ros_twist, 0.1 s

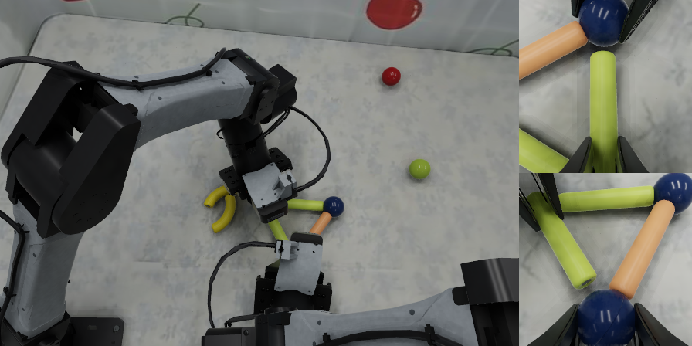R 113 -48 30, 73 -8 -67, -10 -99 1, 34. L 200 -10 32, -54 -27 -80, -45 89 0, 16. Camera -20 -1 678, 41 1 -91, 1 -100 -1

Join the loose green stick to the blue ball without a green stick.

right_twist: {linear: {x: 0.000, y: 0.000, z: 0.000}, angular: {x: 0.00, y: 0.00, z: 0.00}}
right_gripper: {position: 0.023}
left_twist: {linear: {x: -0.002, y: 0.003, z: -0.003}, angular: {x: 0.00, y: 0.00, z: 0.00}}
left_gripper: {position: 0.001}
